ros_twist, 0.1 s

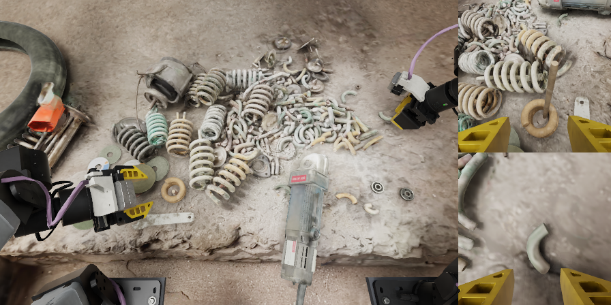R 423 -372 34, 22 28 -93, 81 -58 2, 34. L 186 237 124, 37 -79 -50, -93 -26 -27, 44. Camera 40 77 582, 45 0 -89, 0 -100 0

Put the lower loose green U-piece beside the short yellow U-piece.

right_twist: {linear: {x: 0.002, y: 0.007, z: -0.024}, angular: {x: 0.02, y: 0.02, z: 0.03}}
right_gripper: {position: 0.034}
left_twist: {linear: {x: 0.000, y: 0.000, z: 0.000}, angular: {x: 0.00, y: 0.00, z: 0.00}}
left_gripper: {position: 0.045}
